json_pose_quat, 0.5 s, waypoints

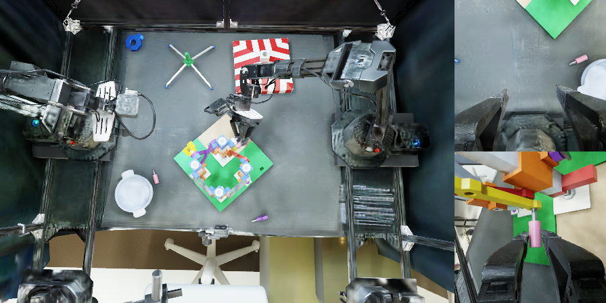R -30 -60 79, -83 9 -55, 52 48 -71, 13. L -10 257 213, 0 -35 -94, -100 0 0, 56. Camera -218 -22 935, 18 1 -98, 3 -100 0
{"right": {"position": [-0.030, -0.060, 0.079], "rotation": [0.430, -0.465, -0.747, 0.205], "gripper": 0.013}, "left": {"position": [-0.010, 0.257, 0.213], "rotation": [0.125, 0.696, -0.695, 0.129], "gripper": 0.056}}

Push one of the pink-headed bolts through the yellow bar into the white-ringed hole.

{"right": {"position": [-0.036, -0.057, 0.080], "rotation": [0.431, -0.465, -0.746, 0.202], "gripper": 0.000}, "left": {"rotation": [0.126, 0.696, -0.695, 0.128], "gripper": 0.057}}
